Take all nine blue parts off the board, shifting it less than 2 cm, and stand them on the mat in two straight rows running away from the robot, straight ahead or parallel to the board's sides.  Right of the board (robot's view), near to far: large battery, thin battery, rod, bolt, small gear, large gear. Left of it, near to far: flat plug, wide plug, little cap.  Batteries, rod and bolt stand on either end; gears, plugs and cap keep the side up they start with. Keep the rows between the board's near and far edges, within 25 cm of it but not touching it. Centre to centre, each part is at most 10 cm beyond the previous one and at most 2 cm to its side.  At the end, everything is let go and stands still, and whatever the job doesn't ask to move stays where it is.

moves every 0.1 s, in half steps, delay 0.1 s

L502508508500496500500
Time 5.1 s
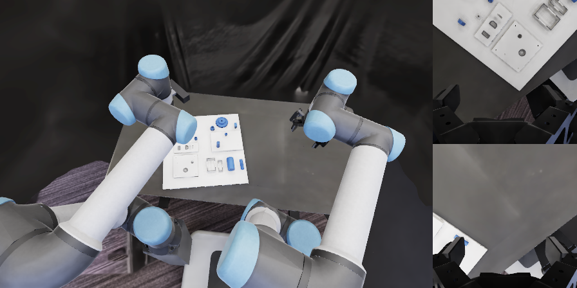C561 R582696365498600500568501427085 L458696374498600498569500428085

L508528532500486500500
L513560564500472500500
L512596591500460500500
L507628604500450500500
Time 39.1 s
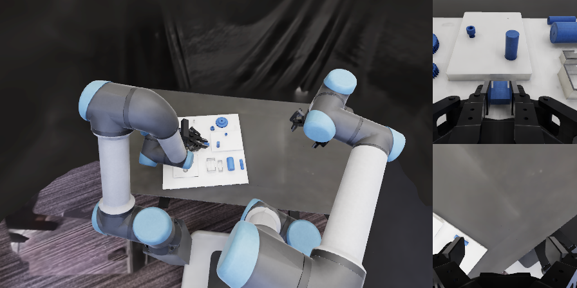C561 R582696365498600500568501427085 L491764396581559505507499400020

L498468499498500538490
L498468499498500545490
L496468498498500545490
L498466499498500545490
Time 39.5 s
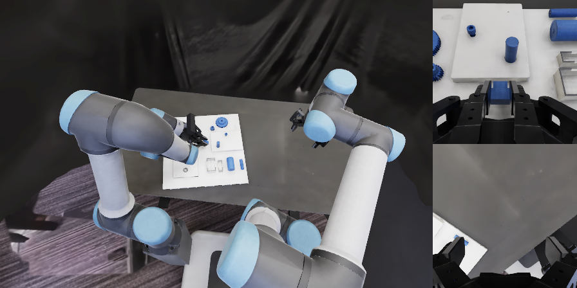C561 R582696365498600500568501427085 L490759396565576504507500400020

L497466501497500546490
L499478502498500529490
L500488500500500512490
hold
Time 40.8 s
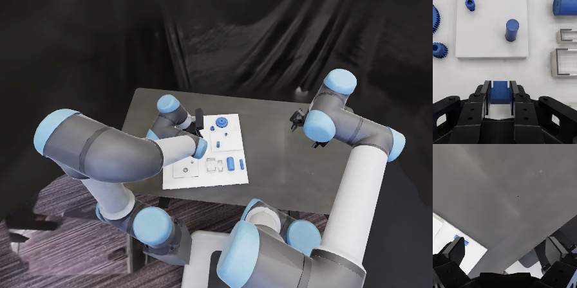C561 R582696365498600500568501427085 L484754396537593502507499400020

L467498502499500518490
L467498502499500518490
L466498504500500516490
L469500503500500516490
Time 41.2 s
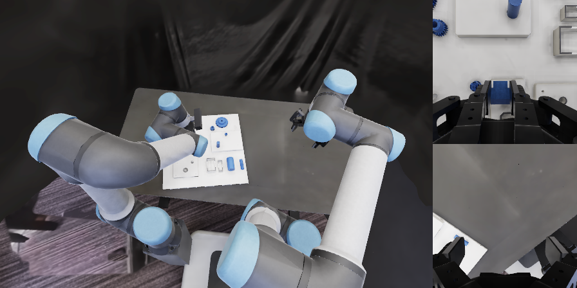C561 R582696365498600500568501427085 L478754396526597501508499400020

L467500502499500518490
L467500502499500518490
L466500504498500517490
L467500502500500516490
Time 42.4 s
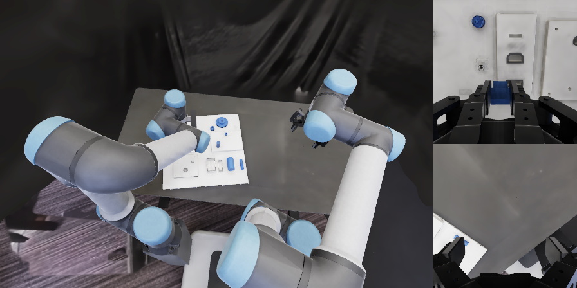C561 R582696365498600500568501427085 L460756397494600499508500400020

L467502502499500518490
L467504502499500518490
L465504501499500518490
L466504500498500517490
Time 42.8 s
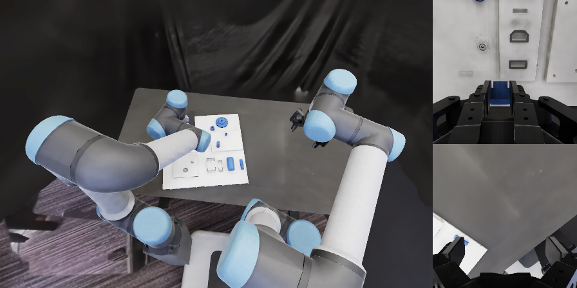C561 R582696365498600500568501427085 L454756397483599499508500400020

L468502501498500517490
L467502502498500517490
L467504502498500520490
L467504502499500518490
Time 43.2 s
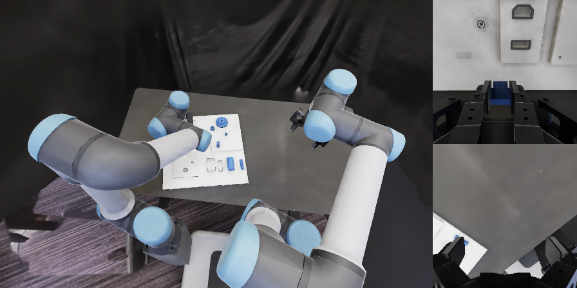C561 R582696365498600500568501427085 L448756397473596497508500400020

L467504502499498518490
L465502501498498517490
L465504501497498519490
L465504501498500520490
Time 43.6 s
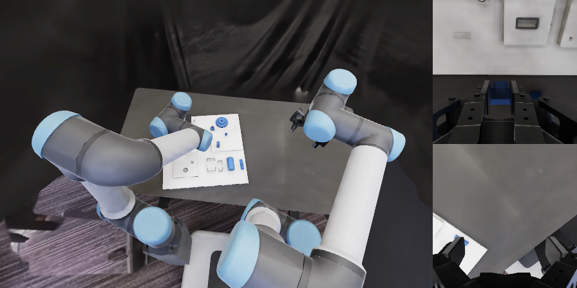C561 R582696365498600500568501427085 L442757397462593496509500400020

L465504501499500518490
L465502501499500518490
L466508500498500517490
L466512500497500519490
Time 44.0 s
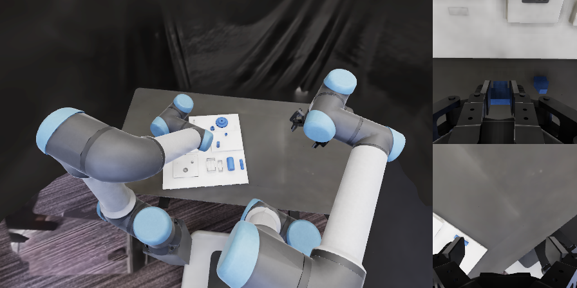C561 R582696365498600500568501427085 L436757397452588496509500400020

L469514499498500517490
L480508498499498511490
L489512499499498506490
L494518499
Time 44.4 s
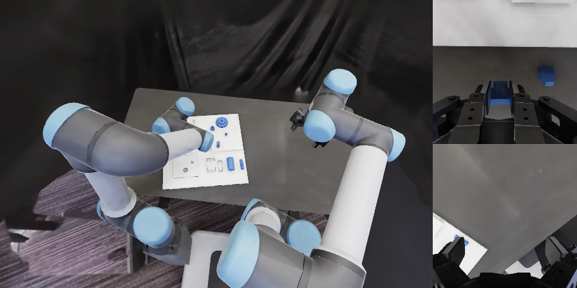C561 R582696365498600500568501427085 L431759397445583495509500400020

L493524501500500504490
L493522501
L496516500
L496516498
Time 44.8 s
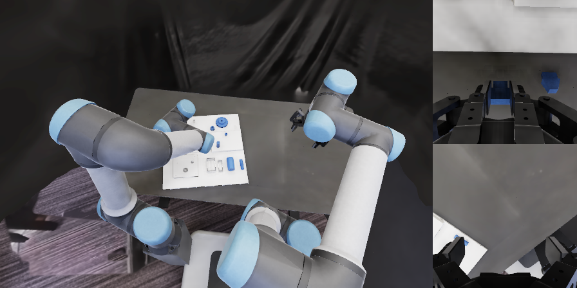C561 R582696365498600500568501427085 L431762398443582495509500400020

L498516499
L498514499
L498508499
L496506498
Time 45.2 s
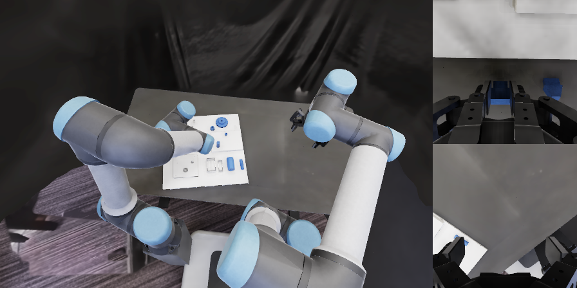C561 R582696365498600500568501427085 L431764398443582495509500400020

L496506498
L496504498
L497502496
L497502496
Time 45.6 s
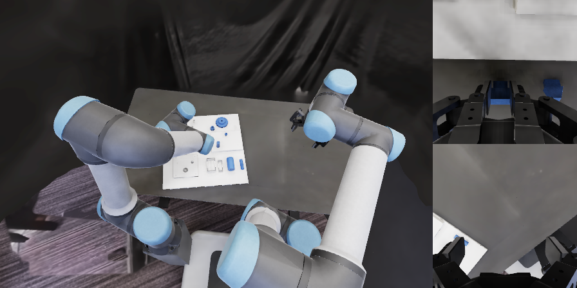C561 R582696365498600500568501427085 L430765398443582495509500400020

hold
hold
L500500500500500500516
L500500500500500500516
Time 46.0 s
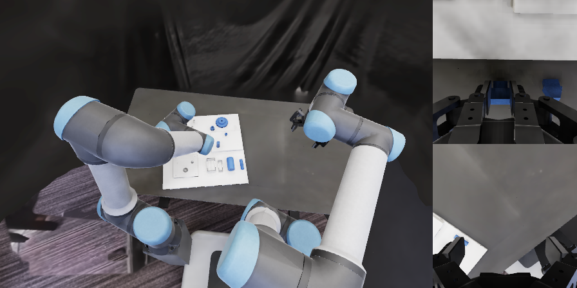C561 R582696365498600500568501427085 L430765397443582495509500400020

L502496501500500487516
L502492501501500473509
L502486501503500461500
L503486499503500461500
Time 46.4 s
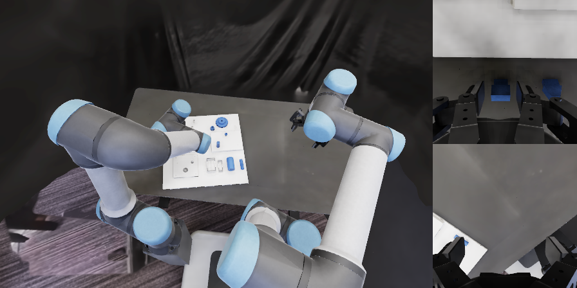C561 R582696365498600500568501427085 L430765397449586495509500400035

L504484500505500462500
L504484500505500462500
L504484500505500462500
L504484500503500461500
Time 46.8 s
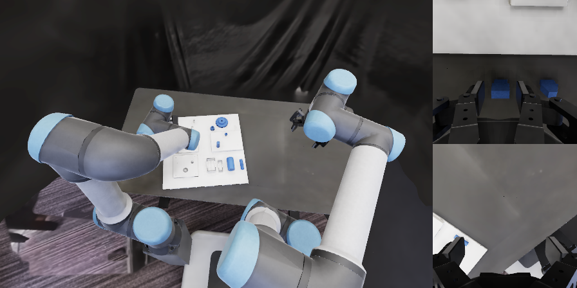C561 R582696365498600500568501427085 L431762397474597497509500400035

L504488502503500474500
L501492503502500488500
L503496504
L501496503
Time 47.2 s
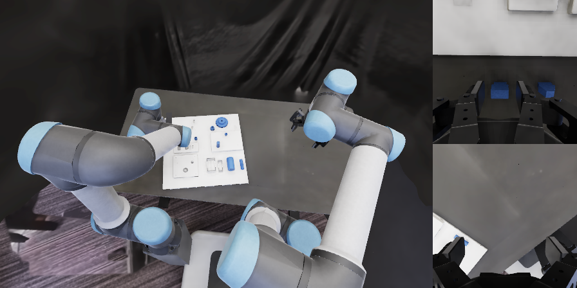C561 R582696365498600500568501427085 L431761397488599498509500400035

L501496503
L501496503
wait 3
L502494501500500487500
L504488500502500471500
L502490501502500476500
L502494501501500489500
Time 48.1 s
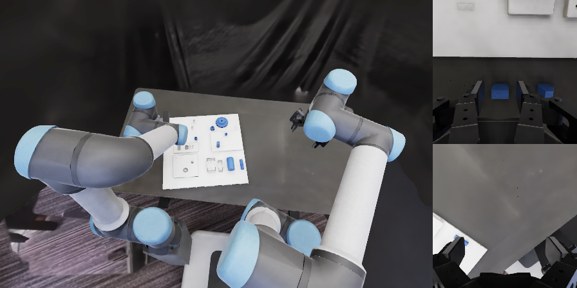C561 R582696365498600500568501427085 L432759397498600499509499400035

hold
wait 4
L504502502500496500500
L510502503500490500500
L515500506500484500500
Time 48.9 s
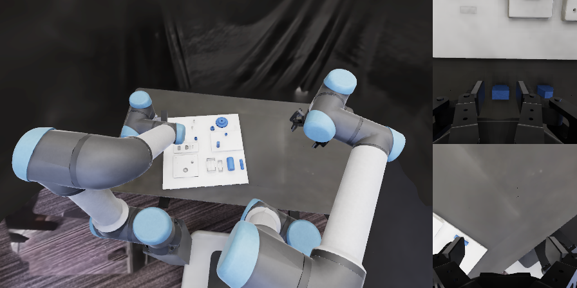C561 R582696365498600500568501427085 L432759398500600500511500401035

L520500509500480500500
L527500510500474500500
L531502510500470500500
L534500512500466500500
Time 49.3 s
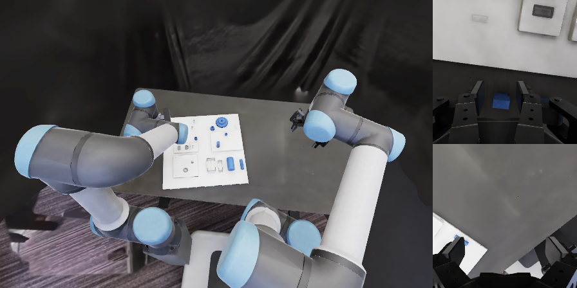C561 R582696365498600500568501427085 L436759399500600500524500403035

L536502513500464500500
L541502513500460500500
L544502511500456500500
L546500511500454500500
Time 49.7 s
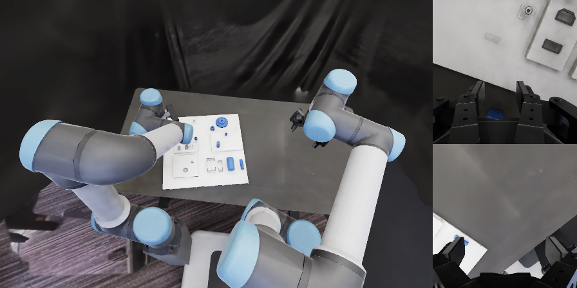C561 R582696365498600500568501427085 L442758401500600500546500411035

L549500511500454500500
L549502511499452502500
L552502510497452501500
L550502509497450501500
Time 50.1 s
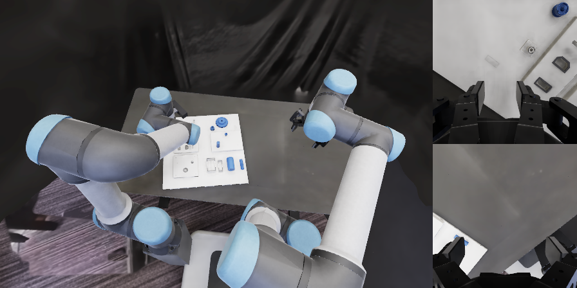C561 R582696365498600500568501427085 L451758403500600500570500429035

L551502507500452500500
L552504505500450500500
L552502505500452500500
L550502504500454500500
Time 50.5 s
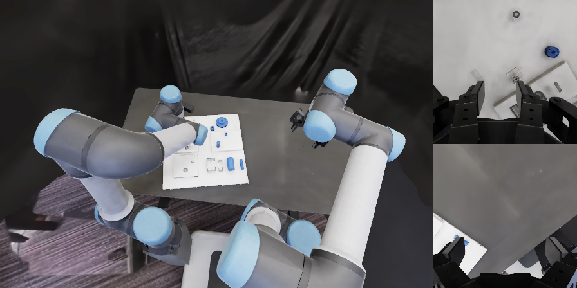C561 R582696365498600500568501427085 L460758405500600500589500454035

L547502501500456500500
L546504500500458500500
L543502501499460502500
L540502501499464502500
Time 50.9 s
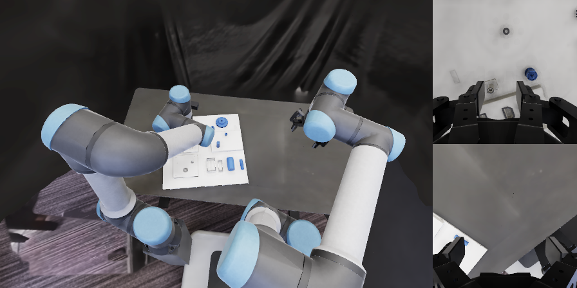C561 R582696365498600500568501427085 L469758405500600500598500480035

L536502501500466500500
L532504499500470500500
L528502499500476500500
L523502499498480499500
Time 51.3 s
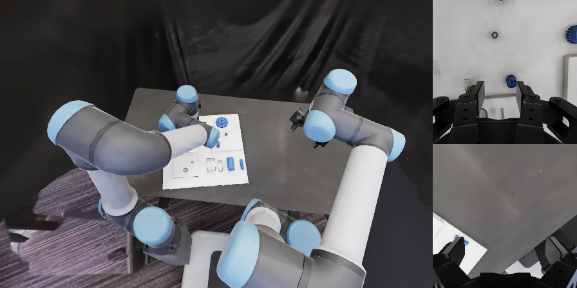C561 R582696365498600500568501427085 L475758405500600500600500500035

L514502499498486499500
L510504499500490500500
L505504498
L503504499
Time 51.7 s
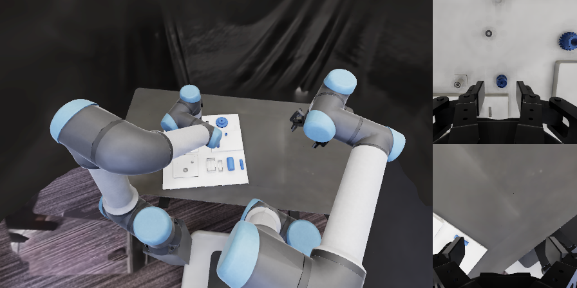C561 R582696365498600500568501427085 L478758405500600500600500509035

hold
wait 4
L499510497499500502493
L499520497499500502493
L500528500500500500493
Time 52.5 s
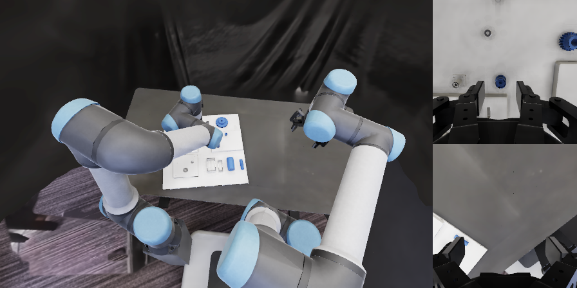C561 R582696365498600500568501427085 L478759405500600500600500509032

L500528500
L500520500
L498516499
L498514499
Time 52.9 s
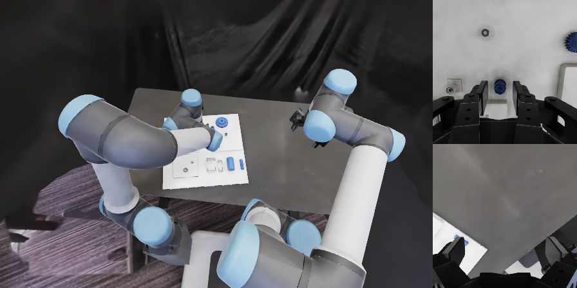C561 R582696365498600500568501427085 L478763405500600500600500509028

L498514499
L498510499
L498506499
hold
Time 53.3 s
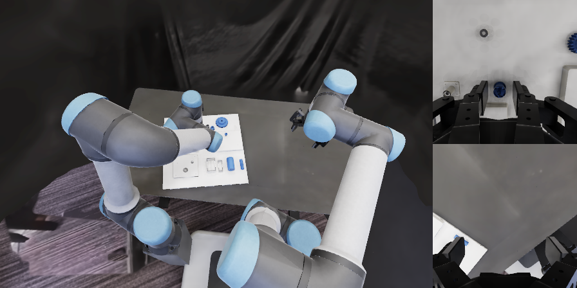C561 R582696365498600500568501427085 L478765405500600500600500509028

hold
hold
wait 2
L498500499500500500472
L500498500500500500472
